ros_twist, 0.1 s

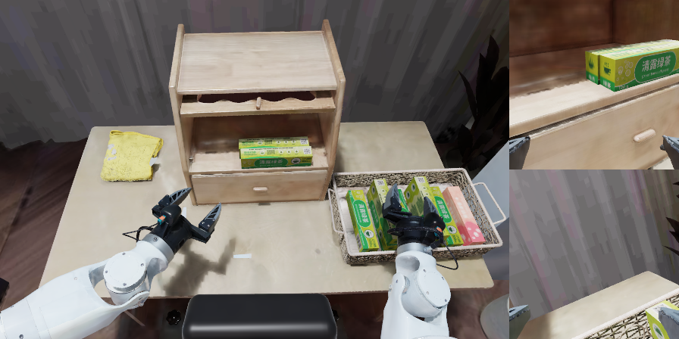R 442 -388 181, 98 -21 -5, -21 -93 -31, 82. L 423 121 195, 85 -49 -21, -50 -87 0, 82. Camera 1 3 910, 58 -1 -81, -1 -100 0

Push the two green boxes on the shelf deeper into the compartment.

right_twist: {linear: {x: 0.000, y: 0.000, z: 0.000}, angular: {x: 0.00, y: 0.00, z: 0.00}}
right_gripper: {position: 0.082}
left_twist: {linear: {x: -0.004, y: -0.004, z: 0.000}, angular: {x: 0.00, y: 0.00, z: 0.00}}
left_gripper: {position: 0.082}
